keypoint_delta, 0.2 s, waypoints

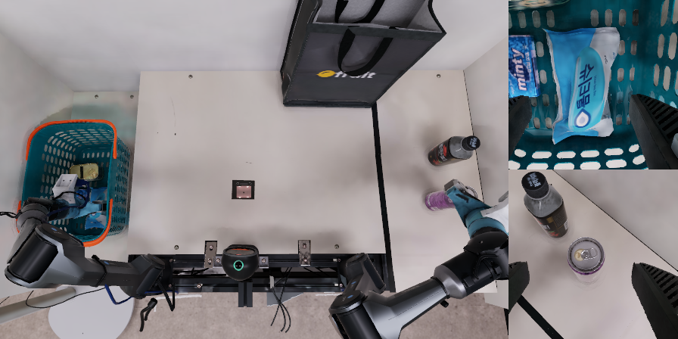R 518 721 71, 47 76 44, 68 0 -73, 93. L -532 1005 90, 4 99 16, 100 -4 0, 89. Camera 1095, 0 98 21, 100 0 0

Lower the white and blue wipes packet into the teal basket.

R500500500497500503503500496 L498433497504497520495497518
